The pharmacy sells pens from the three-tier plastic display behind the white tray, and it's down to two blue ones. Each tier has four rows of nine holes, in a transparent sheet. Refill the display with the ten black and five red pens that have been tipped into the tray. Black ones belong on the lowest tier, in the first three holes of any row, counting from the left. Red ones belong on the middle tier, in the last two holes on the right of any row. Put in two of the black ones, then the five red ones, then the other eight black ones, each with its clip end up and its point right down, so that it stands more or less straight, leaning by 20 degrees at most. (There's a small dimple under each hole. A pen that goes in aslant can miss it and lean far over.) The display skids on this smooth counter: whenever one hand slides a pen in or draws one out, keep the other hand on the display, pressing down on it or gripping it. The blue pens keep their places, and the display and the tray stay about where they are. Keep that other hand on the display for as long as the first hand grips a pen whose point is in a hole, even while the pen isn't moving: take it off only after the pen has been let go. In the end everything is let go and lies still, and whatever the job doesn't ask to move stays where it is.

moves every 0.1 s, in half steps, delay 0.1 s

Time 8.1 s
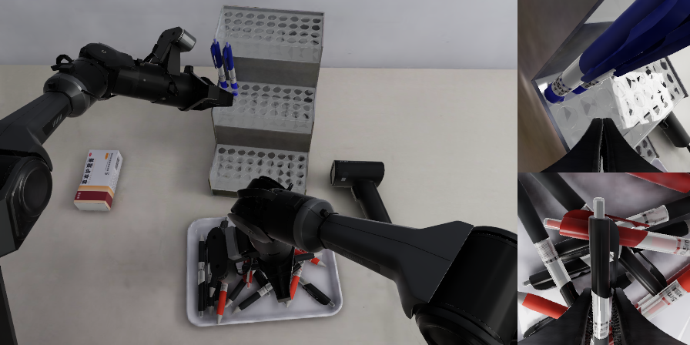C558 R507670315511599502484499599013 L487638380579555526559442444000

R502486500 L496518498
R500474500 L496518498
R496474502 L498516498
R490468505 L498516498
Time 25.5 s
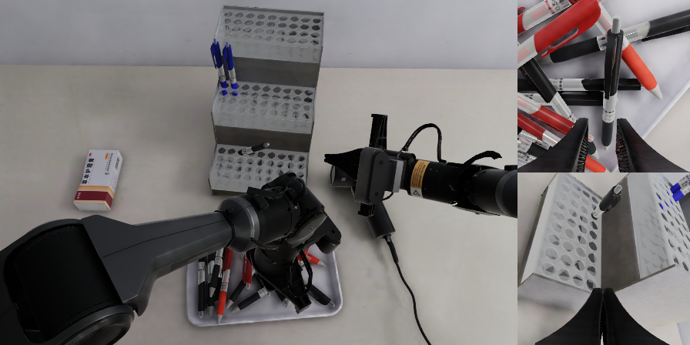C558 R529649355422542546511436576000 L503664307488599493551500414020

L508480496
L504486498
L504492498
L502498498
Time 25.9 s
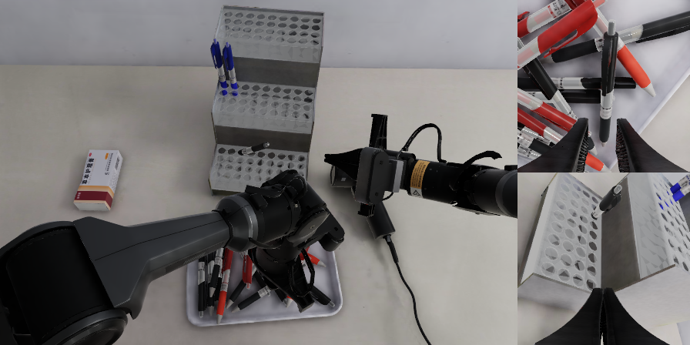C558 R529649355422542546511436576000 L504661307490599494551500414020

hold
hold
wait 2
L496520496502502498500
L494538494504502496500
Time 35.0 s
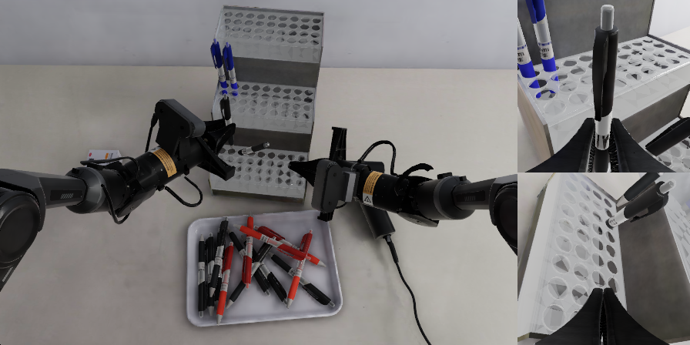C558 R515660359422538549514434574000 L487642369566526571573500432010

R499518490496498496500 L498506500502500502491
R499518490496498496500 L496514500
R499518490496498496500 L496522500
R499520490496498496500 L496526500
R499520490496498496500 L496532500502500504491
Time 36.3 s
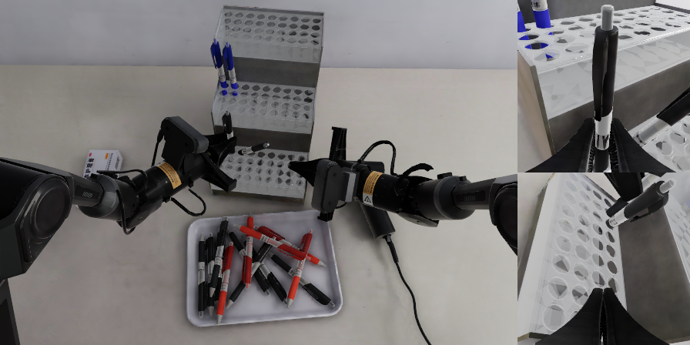C558 R515660359422538549514434574000 L487653369566525571573501432010

R499520488494498496500 L496522496
R501520490494500496500 L496516496
R501520490494500496500 L498510496
R499520490494498496500 L498506498
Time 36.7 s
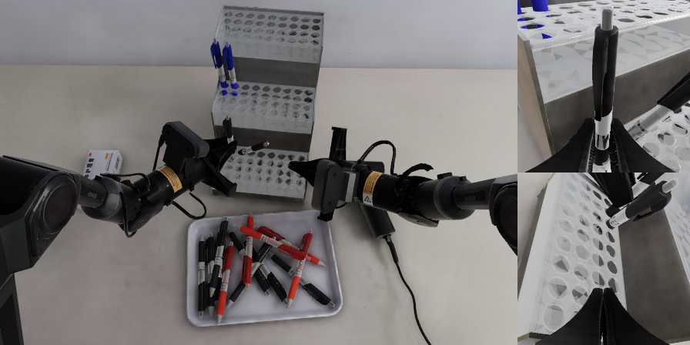C558 R515660359422538549514434574000 L487656369566525571573501432010

R499518490494498496500 L498504498
R499518490494500496500 L498504496
R499518490496500496500 L498502496
R499520490496498496500 L498502496
R499520488496498496500 L498502498
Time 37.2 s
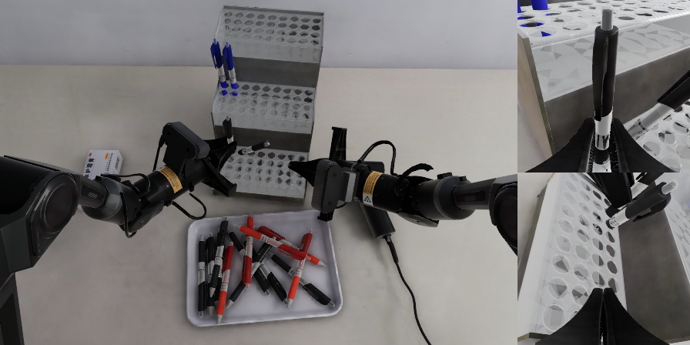C558 R515660359422538549514434574000 L487656369566525571573501432010

R499520488496498496500
R499520490496498496500
R499520490494498496500
R499520490494498496500
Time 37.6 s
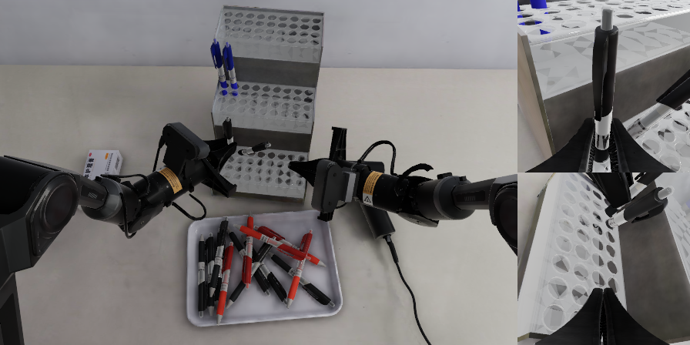C558 R515660359422538549514434574000 L486656369566525571573502432010

R501520490494500496500
R499518490496498496500
R499518490496498496500 L500500500500500500514
R499518490496498496500 L500500500500500500509
R499520490496498496500 L500500500500500500506
R499518490496498496500
R499518490496498496500
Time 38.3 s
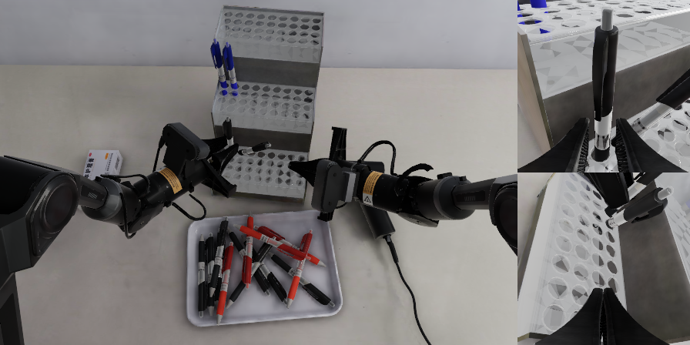C558 R515660359422538549514434574000 L486656369566526571573502432019

R499520490494498496500
R499518490496498496500 L487500487
R499518490496500496500 L477496475
R499518490496498496500 L468490464502500502500
R499520490496498496500 L462482460
R499520488494498496500 L474474461513500511500
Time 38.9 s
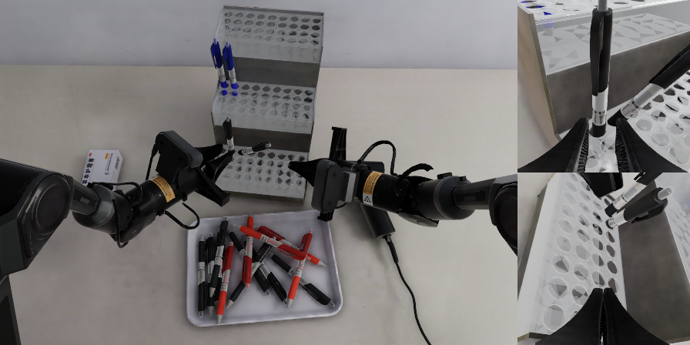C558 R515660359422538549514434574000 L483657364565527571573501432019

R499518490494498496500 L486470467519500521500
R499518490494500496500 L500466472526500531500
R499518490496500496500 L507464476526498537500
R499520490496498496500 L513472475526498543500
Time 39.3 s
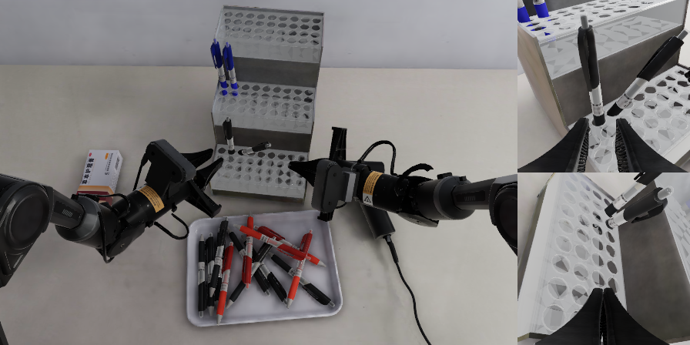C558 R515660359422538549514434574000 L481651358561526574572520433019

R499520488496498496500 L513478475525498545500
R499518488496498496500 L521496489521498545500
R499520490496498496500 L528508502518500543500
R499520490494498496500 L525510509512500531500
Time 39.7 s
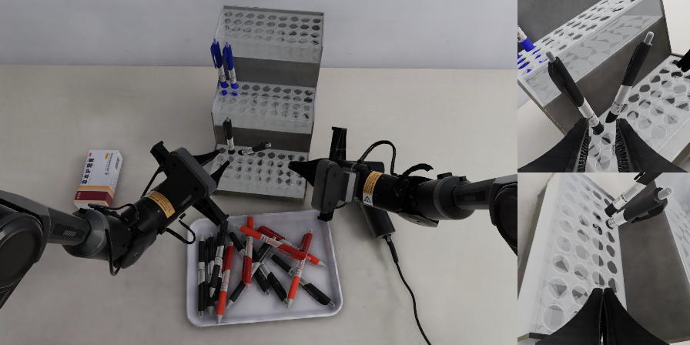C558 R515660359422538549514434574000 L484649355555531578563546438019

R499520490496498496500 L523510515509500524504
R499520490494498496500 L521514515505500518500
R499518490496498496500 L521518513503502516500
R499520490494500496500 L521518511501502514500
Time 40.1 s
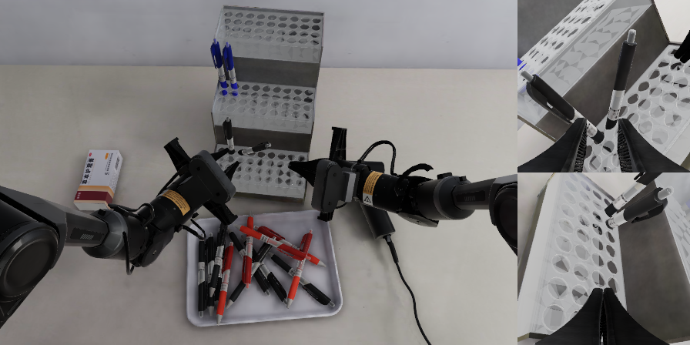C558 R515660359422538549514434574000 L488650357552532579557557440022

R499518490496498496500 L519516509501502512500
R499518490496498496500 L517516509501500512500
R499518490494498496500 L517514509501500510500
R499518490496498496500 L517514509501500510500
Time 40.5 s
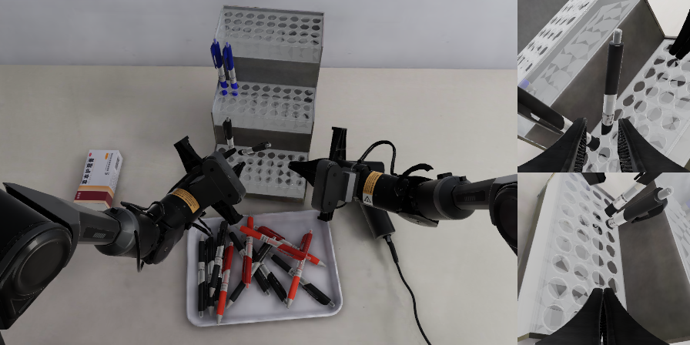C558 R515660359422538549514434574000 L490652358550534579553561441022

R499520490494500496500 L512512505500500506500
R499518490496498496500 L508510504
R499520490496498496500 L504506502
R499518490496498496500 L504504504
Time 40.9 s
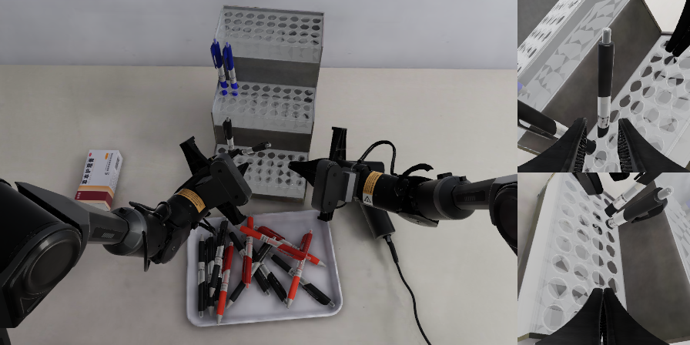C558 R515660359422538549514434574000 L491653358549535580551563441022

R499518490496498496500 L504502504
R499520490496498496500 L504502504
R499518490496498496500 L504502502
R499518490496498496500 L502504500
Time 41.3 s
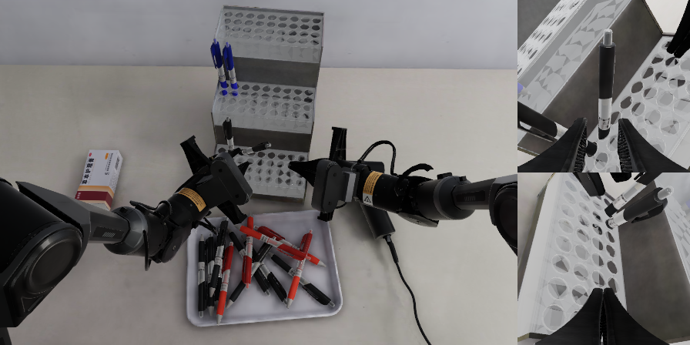C558 R515660359422538549514434574000 L491653359549534580551563441022

R499518490496498496500 L502504500
R499520490496498496500
R499518490496498496500
R499520490496498496500
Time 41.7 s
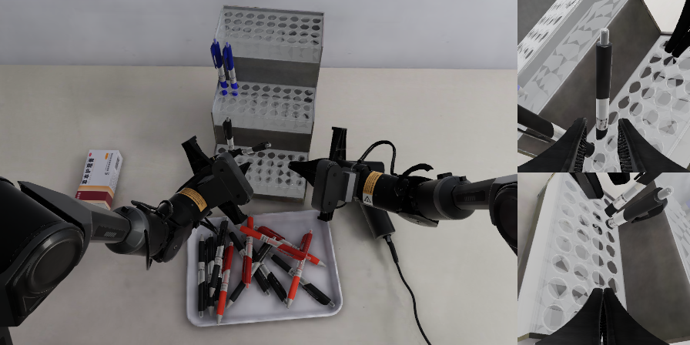C558 R515660359422538549514434574000 L492653359549535580550563441022

R499520490496498496500
R499518490496498496500 L507504510
R501520490496498496500 L511508519
R499520490496498496500 L513508521
R501520490496498496500 L511508519498500500500
R501520490496498496500 L509506516
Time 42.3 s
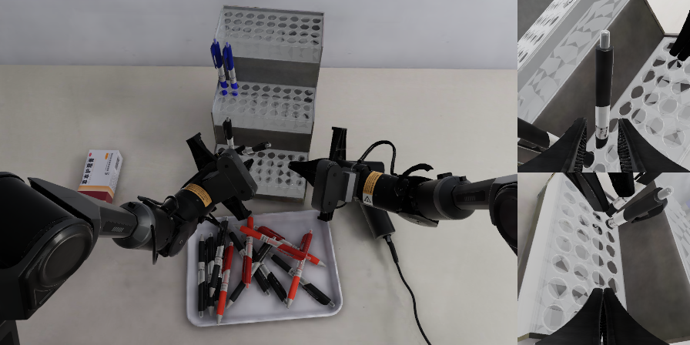C558 R515660359422538549514434574000 L494655362549535580550563441022

R501520490494498496500 L509506514
R501520490494500496500 L507506512
R501520490494500496500 L507506512
R501520490496498496500 L507506512
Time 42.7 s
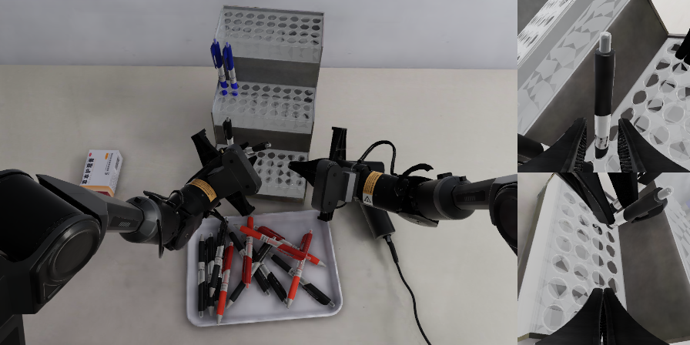C558 R515660359422538549514434574000 L495656364549536579550563441022

R499520490496498496500 L507504510
R499518490496498496500 L504502506
R501520490496498496500
R499520490496498496500
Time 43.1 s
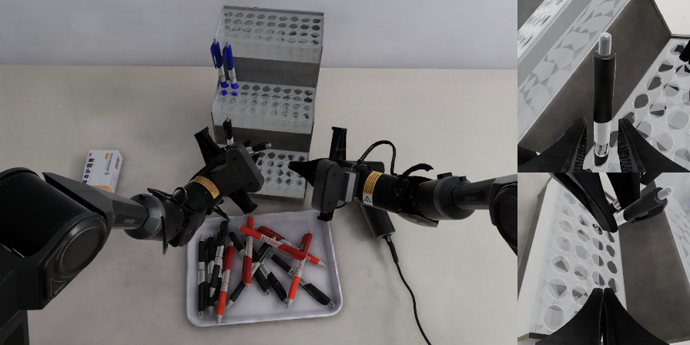C558 R515660359422538549514434574000 L496656365549536579550563441022

R499520490496498496500
R501520490494500496500
R501520490494498496500
R501520490496498496500
R499518490496498496500
R499520490496498496500
R501520490494500496500
R501520490496498496500
R499520490496498496500
R499520490496498496500
R501520490496498496500 L500500500498500500478
R501520490496498496500 L500500500498500500478
R501520490496498496500 L500500500500500500491
